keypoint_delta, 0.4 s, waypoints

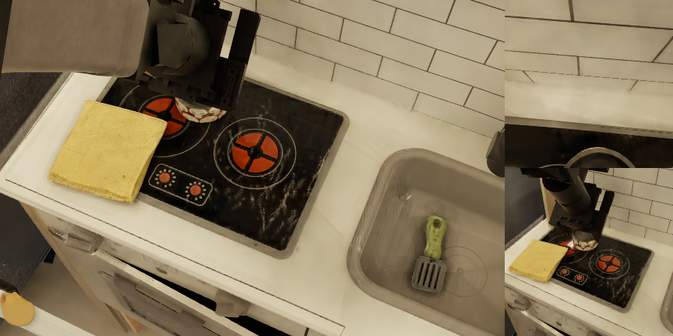R -62 576 408, 20 80 57, 95 0 -32, 74. Camera 675, 0 88 47, 100 0 0

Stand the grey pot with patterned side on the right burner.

R502509504502500501501500500
